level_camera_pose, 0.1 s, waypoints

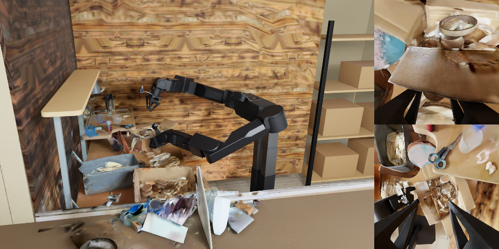R -230 596 1919, -39 91 -15, -35 0 93, 61. L -205 807 1847, -58 61 54, 69 0 73, 49. Base. Camera 864, 0 34 94, 100 0 0
R443649730461591485465500593061 L449702712442561554569500573049 B500500500

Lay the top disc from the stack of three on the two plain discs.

R443649730462591486465500594062 L450702713443562554569501572006
